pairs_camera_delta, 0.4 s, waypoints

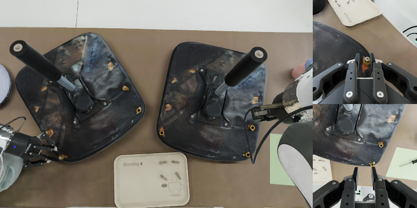R 301 38 560, 4 25 97, 99 -11 -1, 27. L -373 196 751, 69 44 57, -45 88 -13, 26. Camera 874, 1 -15 -99

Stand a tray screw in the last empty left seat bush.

R: position x=-36 y=+40 z=+19 rotation rx=-2.7 ry=+4.2 rz=-8.0 grip=-1 | L: position x=-3 y=-3 z=-24 rotation rx=+0.2 ry=-0.5 rz=+0.2 grip=+1
